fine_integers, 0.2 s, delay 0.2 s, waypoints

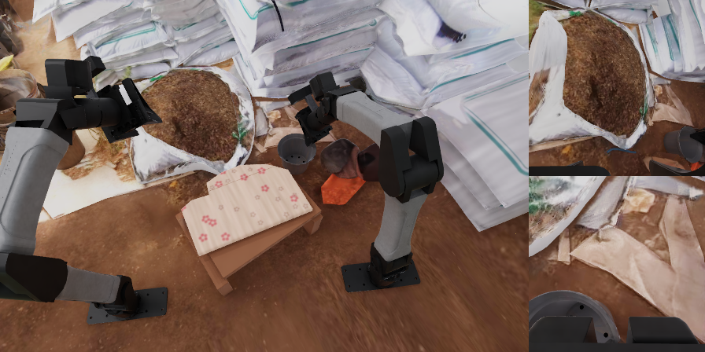R 405 -210 74, 36 32 -88, 52 -85 -9, 4. L 351 218 283, 67 -30 -68, 4 -90 44, 73. Camera -145 -26 829, 51 -4 -86, -11 -99 -2
40466,-20986,7400,-27489,-7447,-6463,372,35052,21835,28319,25416,2782,9554,7287

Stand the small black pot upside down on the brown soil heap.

40510,-21100,11605,-27473,-7527,-6435,111,35507,19885,28213,24253,3485,8502,7287
